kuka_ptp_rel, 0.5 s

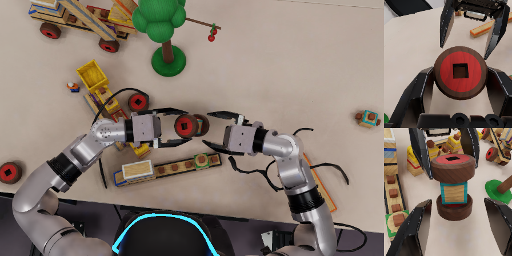R joints -35 -47 15 -9 20 12 60, 297 -50 122, 24 89 -38, 93 -10 35, 53. L joints -48 58 -45 -6 -45 -1 -39, 296 3 130, 24 -94 -26, -95 -17 -25, 51. Camera 75 -31 917, 27 2 -96, 9 -100 0

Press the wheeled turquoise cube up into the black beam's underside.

R: PTP_REL {A1 0.32, A2 2.78, A3 1.25, A4 1.58, A5 -2.09, A6 -2.33, A7 -0.99}
L: PTP_REL {A1 0.05, A2 -0.01, A3 -0.01, A4 0.02, A5 0.00, A6 -0.10, A7 -0.08}
L: GRIP(11.4)
